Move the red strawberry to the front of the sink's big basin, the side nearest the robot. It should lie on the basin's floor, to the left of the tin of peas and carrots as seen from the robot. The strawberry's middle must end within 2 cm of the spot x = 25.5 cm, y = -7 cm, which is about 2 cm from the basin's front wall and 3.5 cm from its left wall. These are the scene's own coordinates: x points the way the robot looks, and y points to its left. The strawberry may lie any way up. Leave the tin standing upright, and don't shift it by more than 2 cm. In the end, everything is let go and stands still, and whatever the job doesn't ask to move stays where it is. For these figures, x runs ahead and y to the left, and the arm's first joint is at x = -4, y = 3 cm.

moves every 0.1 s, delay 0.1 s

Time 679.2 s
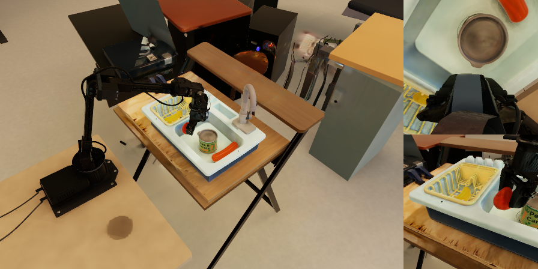C546 R495679429484599501505500600037

R494529493503485503490
R495526497501492502490
R495522500
R497515501
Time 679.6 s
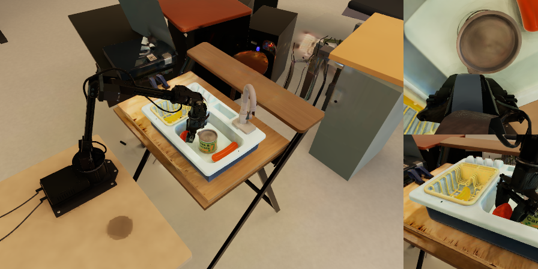C546 R493686427482598500492498600037

R498511501
R499508502
R499506502
R500505502
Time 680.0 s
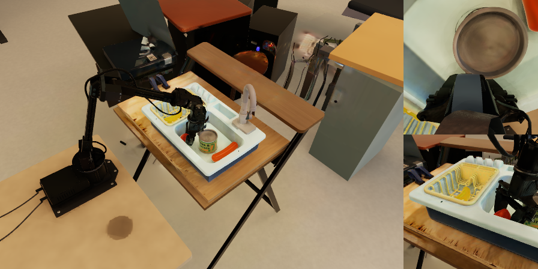C546 R493689427481598500492498600037

R500505502
R499504502
R499503501
hold
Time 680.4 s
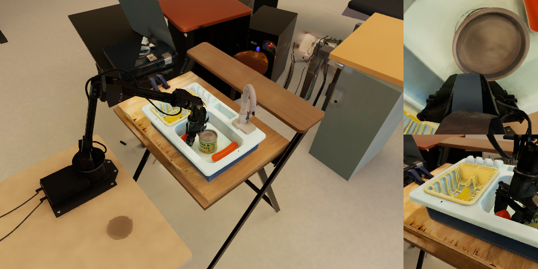C546 R493690427481598500492498600037

hold
R500500501500499500514
R500500500500499500511
R500500500500500500509
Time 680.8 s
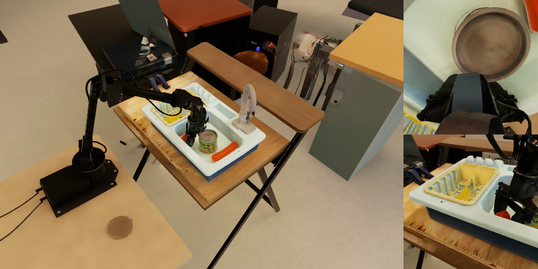C546 R493690427481598500492498600043

hold
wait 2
R504488500500500499500
R508475499500500498500
R508466497
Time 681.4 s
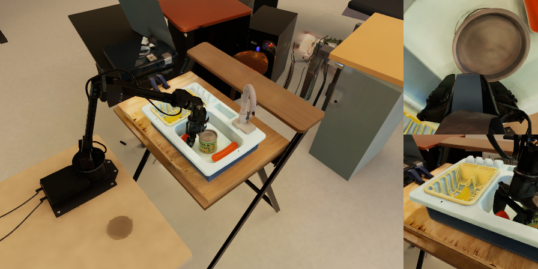C546 R493689427481598500492498600047

R509461496499501498500
R509456497
R508453496
R507458496
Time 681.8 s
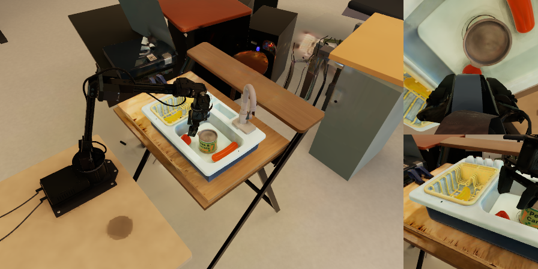C546 R496675428480598500490498600047

R505464495
R502479495
R501491496
R500495496
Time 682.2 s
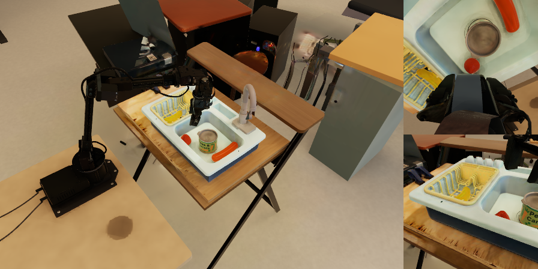C546 R498665428482598501490497599047

R500495496
R500496496
R500496496
R500497497
R500497498
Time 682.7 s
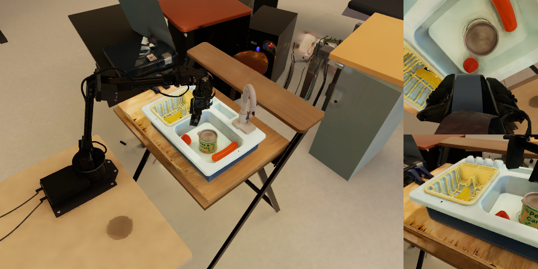C546 R498664427481598500491498600047

R499498499
hold
hold
hold
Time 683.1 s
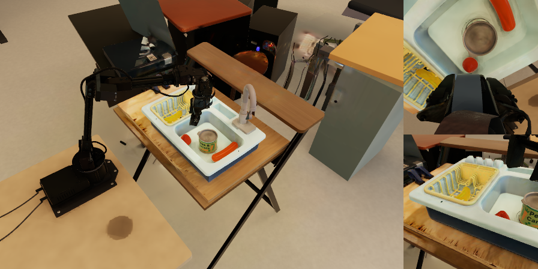C546 R498664427482598500491498600047

hold
hold
hold
hold
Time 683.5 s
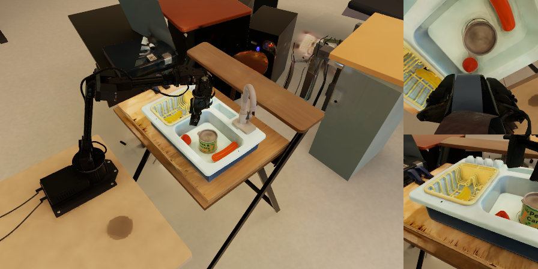C546 R498664427482598500491498600047

hold
hold
hold
hold
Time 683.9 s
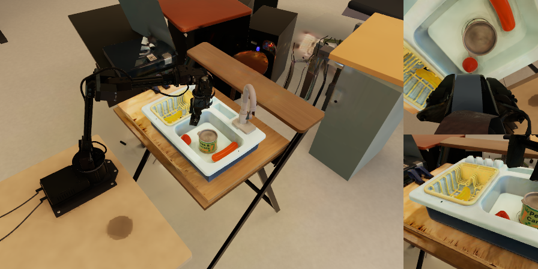C546 R498664427482598500491498600047

hold
hold
hold
hold
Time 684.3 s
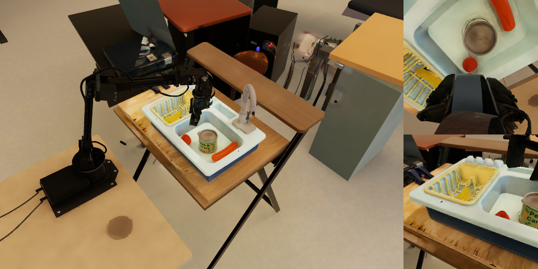C546 R498664427482598500491498600047

done
